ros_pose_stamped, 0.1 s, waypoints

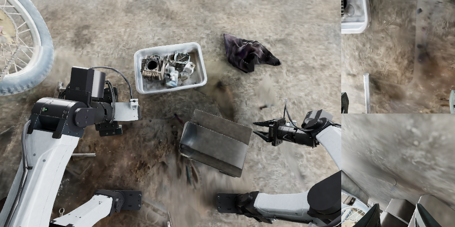R 299 -334 64, 35 59 -73, -88 -5 -47, 35. L 316 213 234, 33 -1 -94, -94 -10 -33, 97. Camera 157 3 726, 30 5 -95, 1 -100 -5
right_pose: {position: {x: 0.2991, y: -0.3341, z: 0.0643}, orientation: {x: -0.724, y: 0.582, z: 0.050, w: 0.367}}
right_gripper: {position: 0.0348}
left_pose: {position: {x: 0.3159, y: 0.2127, z: 0.2343}, orientation: {x: -0.731, y: 0.661, z: -0.127, w: 0.111}}
left_gripper: {position: 0.0966}

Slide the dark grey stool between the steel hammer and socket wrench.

right_pose: {position: {x: 0.2492, y: -0.3268, z: 0.0605}, orientation: {x: -0.675, y: 0.655, z: 0.031, w: 0.338}}
right_gripper: {position: 0.0556}
left_pose: {position: {x: 0.3161, y: 0.2123, z: 0.2346}, orientation: {x: -0.731, y: 0.662, z: -0.127, w: 0.108}}
left_gripper: {position: 0.0977}
